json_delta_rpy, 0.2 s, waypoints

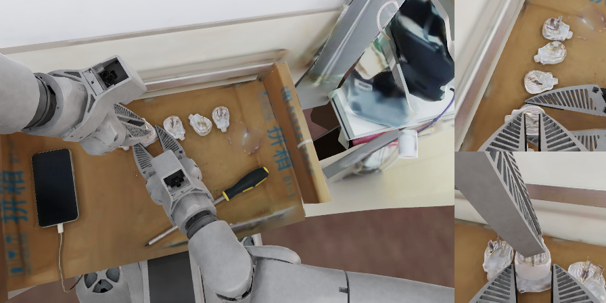R 616 5 17, 80 32 -50, 38 -93 0, 44. L 620 11 73, 14 -33 -93, -92 -39 0, 16. Camera 444 -53 588, 20 -19 -96, -18 -97 15

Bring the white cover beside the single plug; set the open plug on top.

{"right": {"position": {"x": 0.0, "y": 0.1, "z": 0.2}, "rotation": {"roll": -0.1, "pitch": 0.0, "yaw": 0.1}, "grip": 0.34}, "left": {"position": {"x": 0.1, "y": -0.8, "z": -6.0}, "rotation": {"roll": 0.0, "pitch": -0.2, "yaw": 0.0}, "grip": 0.10}}
